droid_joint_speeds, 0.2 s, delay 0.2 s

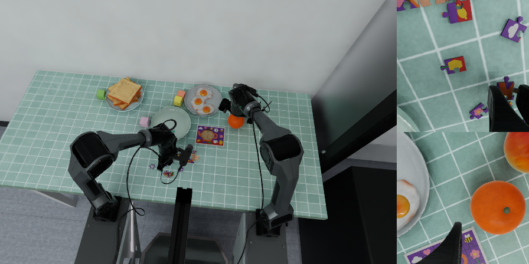R joints 24 112 -87 -13 60 53, 404 -168 101, 23 -10 -97, -40 -92 0, 99. L joints -45 99 -52 -1 49 62, 197 98 33, -1 1 -100, -96 29 1, 20. Camera -153 -37 979, 46 3 -89, 9 -100 2

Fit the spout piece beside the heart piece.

[0.00, 0.00, 0.00, 0.00, 0.00, 0.00, 0.00, 0.00, 0.01, 0.00, 0.00, -0.01, 0.00, 0.82]
